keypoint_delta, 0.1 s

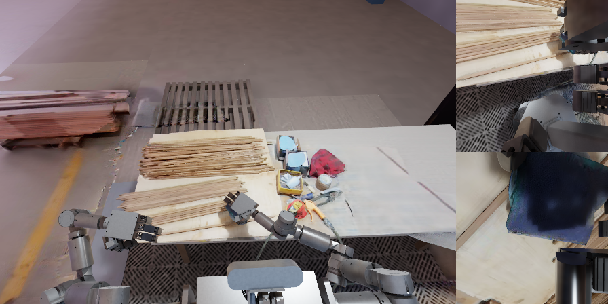R 54 1164 632, 10 98 20, 31 16 -94, 108, tips -58 -36 150, -98 -162 147, -68 -174 144, -6 -89 63. L -341 945 390, 9 100 3, 95 -9 31, 45, tips -57 82 129, -63 133 123, -41 159 128, -11 105 33. Camera 1239, -1 74 67, 100 1 0

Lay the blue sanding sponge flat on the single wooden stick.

R457505469500500491498499523t500501500i500500500m500499500 L500500500504499502496500499t500501499i500500500m500499500r500500500
